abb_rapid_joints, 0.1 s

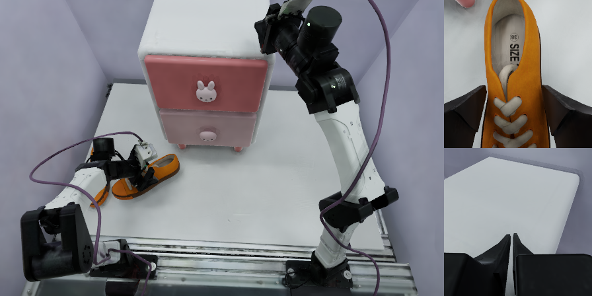R joints 27 109 142 -28 0 0, 472 -61 540, 89 45 7, 46 -89 0, 5. L joints 11 78 40 -24 46 55, 295 258 83, 45 -65 -61, -82 -57 -1, 68. Camera -89 15 894, 52 0 -85, 4 -100 2
T_ROB_R: MoveAbsJ [27.4,109.4,141.8,-27.9,0.3,-0.2], vmax, fine, tool0;
T_ROB_R: g_MoveTo 4.8;
T_ROB_L: MoveAbsJ [11.3,78.1,40.4,-24.0,46.2,54.9], vmax, fine, tool0;
T_ROB_L: g_MoveTo 68.3;

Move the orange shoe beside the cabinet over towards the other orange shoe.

T_ROB_R: g_MoveTo 4.3;
T_ROB_L: MoveAbsJ [15.3,68.1,39.6,-27.3,36.5,42.4], vmax, fine, tool0;
T_ROB_L: g_MoveTo 27.4;
